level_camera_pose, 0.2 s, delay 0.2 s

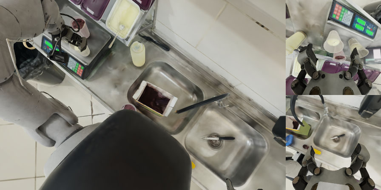R 407 694 -245, 24 58 78, 95 0 -30, 121. L -323 682 358, 1 100 4, -97 0 24, 109. Camera 936, 0 99 17, 100 0 0
R602674189524558578595500470121 L419670339501600504403500524109

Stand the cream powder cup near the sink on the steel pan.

L419669339501600504403500524110
